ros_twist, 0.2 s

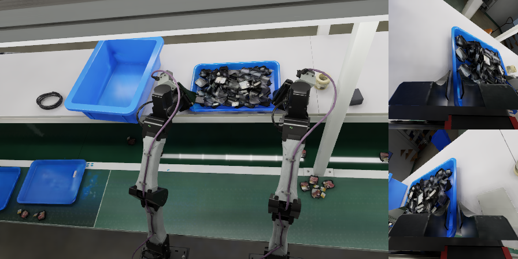R 503 -235 446, 94 19 -28, 1 -85 -53, 20. L 508 88 443, 93 -23 -29, -5 -86 51, 20. Camera -248 -185 1340, 54 22 -81, 12 -98 -18

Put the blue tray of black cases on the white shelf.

right_twist: {linear: {x: -0.012, y: -0.021, z: 0.081}, angular: {x: -0.03, y: -0.25, z: -0.14}}
right_gripper: {position: 0.019}
left_twist: {linear: {x: -0.010, y: 0.023, z: 0.081}, angular: {x: 0.01, y: -0.26, z: 0.21}}
left_gripper: {position: 0.019}
